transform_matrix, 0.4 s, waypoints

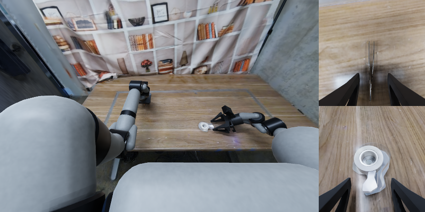R 433 -246 29, 9 81 -58, 99 -12 -1, 55. L 636 161 20, 49 -6 -87, -11 -99 1, 39. Base. Camera 65 58 560, 70 1 -71, 0 -100 0
right matrix: 0.073 0.993 0.090 0.433 0.573 -0.116 0.812 -0.246 0.817 -0.008 -0.577 0.029; gripper: 0.055
left matrix: 0.866 -0.109 0.488 0.636 -0.091 -0.994 -0.061 0.161 0.491 0.008 -0.871 0.020; gripper: 0.039
base: 0.000 0.000 0.000

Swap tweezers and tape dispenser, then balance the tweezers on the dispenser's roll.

right matrix: 0.075 0.993 0.087 0.433 0.566 -0.115 0.816 -0.244 0.821 -0.012 -0.571 0.022; gripper: 0.054
left matrix: 0.866 -0.109 0.488 0.639 -0.091 -0.994 -0.061 0.159 0.491 0.008 -0.871 0.016
